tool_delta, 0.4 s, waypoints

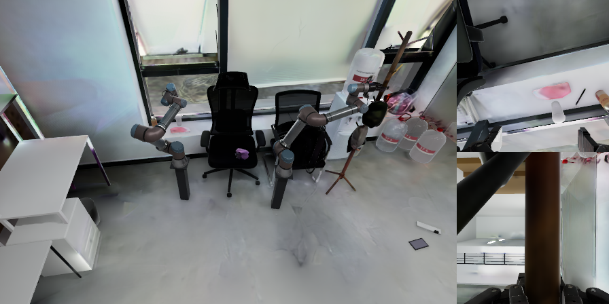R 1344 1021 1916, 99 -2 11, -11 0 99, 36. L -460 1355 2096, 3 88 47, -100 -1 9, 88. Camera 2319, 2 69 73, 100 -2 0

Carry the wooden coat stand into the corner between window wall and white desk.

R497500499500500500464
